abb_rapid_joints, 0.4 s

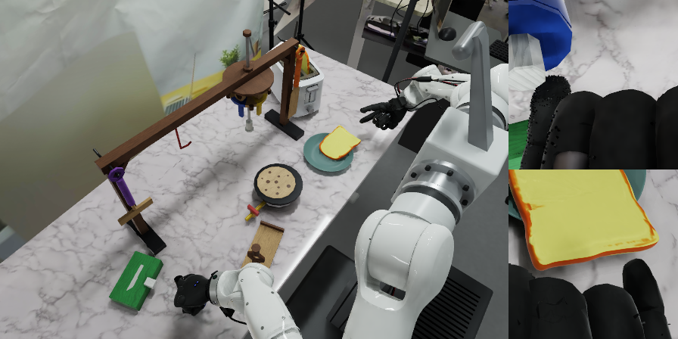R joints -149 -39 124 -112 94 44 -17, 300 -409 115, 94 30 -17, 17 3 98, 30, tips 16 -133 209, 29 -159 195, 12 -122 113, 25 -126 115, 25 -115 98. L joints 116 -30 -77 -112 44 47 -14, 361 410 56, 17 -21 -96, 70 72 -4, 30, tips -15 147 190, -5 177 195, -8 130 109, -4 126 98, 9 126 85. Camera 41 551 1052, 36 -46 -81, -79 -61 0
T_ROB_R: MoveAbsJ [-148.9,-39.1,124.1,-111.9,94.4,43.8,-17.0], vmax, fine, tool0;
T_ROB_R: g_MoveTo 30.2;
T_ROB_R: Set_thumb [15.7,-133.1,209.4];
T_ROB_R: Set_index [29.3,-158.8,195.3];
T_ROB_R: Set_middle [12.4,-121.6,112.7];
T_ROB_R: Set_ring [25.3,-125.8,114.8];
T_ROB_R: Set_little [25.1,-114.8,97.8];
T_ROB_L: MoveAbsJ [115.9,-30.2,-77.2,-112.0,44.5,46.8,-13.8], vmax, fine, tool0;
T_ROB_L: g_MoveTo 30.2;
T_ROB_L: Set_thumb [-15.2,147.2,190.4];
T_ROB_L: Set_index [-4.6,176.7,195.3];
T_ROB_L: Set_middle [-8.5,130.1,109.1];
T_ROB_L: Set_ring [-3.9,126.2,97.6];
T_ROB_L: Set_little [8.6,125.8,85.2];

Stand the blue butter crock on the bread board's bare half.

T_ROB_R: g_MoveTo 29.3;
T_ROB_R: Set_thumb [15.6,-132.7,209.5];
T_ROB_R: Set_index [29.2,-158.9,195.4];
T_ROB_R: Set_middle [12.3,-121.7,112.6];
T_ROB_R: Set_ring [25.2,-125.8,114.7];
T_ROB_L: MoveAbsJ [121.5,-23.1,-83.4,-118.5,42.7,47.9,-16.7], vmax, fine, tool0;
T_ROB_L: g_MoveTo 34.3;
T_ROB_L: Set_thumb [-14.6,147.7,190.1];
T_ROB_L: Set_middle [-8.5,130.1,109.0];
